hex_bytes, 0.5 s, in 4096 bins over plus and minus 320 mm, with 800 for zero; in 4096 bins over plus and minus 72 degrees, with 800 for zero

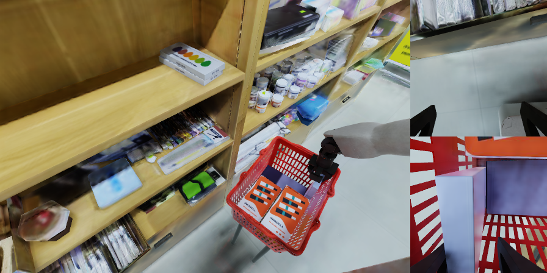R 501 807 440, 8 98 -17, -75 17 64, 47. L -293 921 -37, -33 87 37, 86 12 49, 83. Base. Head -34 50. Camera 373, 0 77 64, 100 0 0

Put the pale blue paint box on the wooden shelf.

7EF7FB8227858037F8D26800800800800800800150800800800800800
